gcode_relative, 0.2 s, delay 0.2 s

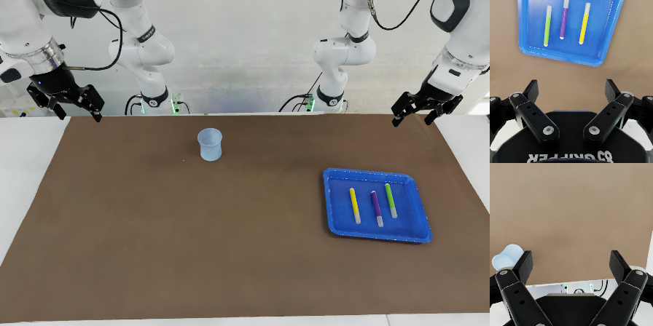R 530 -422 375, -6 0 -100, -11 -99 1, 89. L 534 429 345, -5 -4 -100, 7 -100 4, 89. Camera 1050 -31 878, -59 2 -80, 3 100 1

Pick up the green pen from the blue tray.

T1 G91 G1 X-4.7 Y22.1 Z-3.8 A0.9 B-1.3 C2.5 S59.7
T2 G91 G1 X4.6 Y6.2 Z-21.5 A0.0 B0.0 C-0.5 S47.8
